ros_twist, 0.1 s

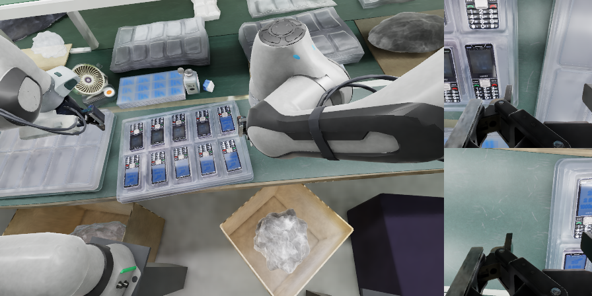R 419 4 147, 8 2 -100, -32 95 -1, 80. L 370 541 146, 8 3 -100, -32 95 0, 80. Camera 74 13 705, 45 16 -88, 17 -98 -9

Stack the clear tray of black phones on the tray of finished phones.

right_twist: {linear: {x: 0.000, y: 0.000, z: 0.000}, angular: {x: 0.00, y: 0.00, z: 0.00}}
right_gripper: {position: 0.080}
left_twist: {linear: {x: 0.000, y: 0.000, z: 0.000}, angular: {x: 0.00, y: 0.00, z: 0.00}}
left_gripper: {position: 0.080}
